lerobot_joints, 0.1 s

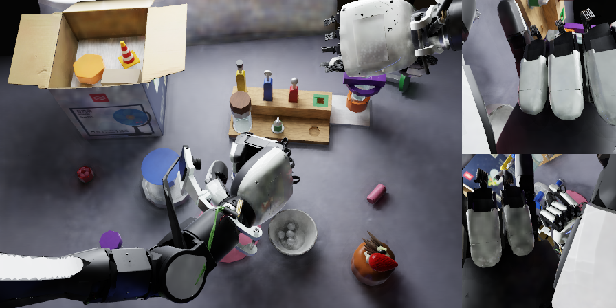R joints -11 -76 107 -111 61 -9, 584 -158 144, 1 0 -100, -13 -99 0, 70, tips 37 120 70, 41 24 77, 22 73 5, 37 71 -9, 48 71 -25. L joints 40 -83 59 139 37 -4, 478 44 45, 36 14 -92, 47 -88 5, 23, tips 45 -96 69, 44 -46 72, 22 -72 11, 34 -72 -3, 47 -70 -18. Camera 136 -7 712, 47 7 -88, 1 -100 -8
{"right_j1.pos": -11.4, "right_j2.pos": -76.1, "right_j3.pos": 107.1, "right_j4.pos": -110.8, "right_j5.pos": 60.6, "right_j6.pos": -9.1, "right_grip.pos": 75, "right_thumb_x.pos": 37.2, "right_thumb_y.pos": 119.7, "right_thumb_z.pos": 70.1, "right_index_x.pos": 41.5, "right_index_y.pos": 24.2, "right_index_z.pos": 76.7, "right_middle_x.pos": 22.1, "right_middle_y.pos": 73.5, "right_middle_z.pos": 4.7, "right_ring_x.pos": 36.7, "right_ring_y.pos": 71.4, "right_ring_z.pos": -9.1, "right_little_x.pos": 48.3, "right_little_y.pos": 70.5, "right_little_z.pos": -25.3, "left_j1.pos": 40.1, "left_j2.pos": -82.8, "left_j3.pos": 59.3, "left_j4.pos": 139.1, "left_j5.pos": 36.6, "left_j6.pos": -3.8, "left_grip.pos": 25, "left_thumb_x.pos": 44.7, "left_thumb_y.pos": -95.5, "left_thumb_z.pos": 69.3, "left_index_x.pos": 44.1, "left_index_y.pos": -46.3, "left_index_z.pos": 71.7, "left_middle_x.pos": 21.9, "left_middle_y.pos": -72.3, "left_middle_z.pos": 10.9, "left_ring_x.pos": 34.5, "left_ring_y.pos": -71.7, "left_ring_z.pos": -3.2, "left_little_x.pos": 47.1, "left_little_y.pos": -70.1, "left_little_z.pos": -18.2}

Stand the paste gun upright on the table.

{"right_j1.pos": -11.8, "right_j2.pos": -77.3, "right_j3.pos": 108.9, "right_j4.pos": -110.3, "right_j5.pos": 61.4, "right_j6.pos": -9.6, "right_grip.pos": 81, "right_thumb_x.pos": 37.3, "right_thumb_y.pos": 118.8, "right_thumb_z.pos": 70.1, "right_index_x.pos": 41.6, "right_index_y.pos": 25.0, "right_index_z.pos": 76.6, "right_middle_x.pos": 22.1, "right_middle_y.pos": 73.5, "right_middle_z.pos": 4.7, "right_ring_x.pos": 36.7, "right_ring_y.pos": 71.4, "right_ring_z.pos": -9.1, "right_little_x.pos": 48.3, "right_little_y.pos": 70.5, "right_little_z.pos": -25.4, "left_j1.pos": 40.1, "left_j2.pos": -82.8, "left_j3.pos": 59.3, "left_j4.pos": 139.1, "left_j5.pos": 36.6, "left_j6.pos": -3.8, "left_grip.pos": 31, "left_thumb_x.pos": 44.7, "left_thumb_y.pos": -94.9, "left_thumb_z.pos": 69.1, "left_index_x.pos": 44.1, "left_index_y.pos": -47.0, "left_index_z.pos": 71.5, "left_middle_x.pos": 21.9, "left_middle_y.pos": -72.3, "left_middle_z.pos": 10.9, "left_ring_x.pos": 34.4, "left_ring_y.pos": -71.7, "left_ring_z.pos": -3.3, "left_little_x.pos": 47.0, "left_little_y.pos": -70.1, "left_little_z.pos": -18.2}
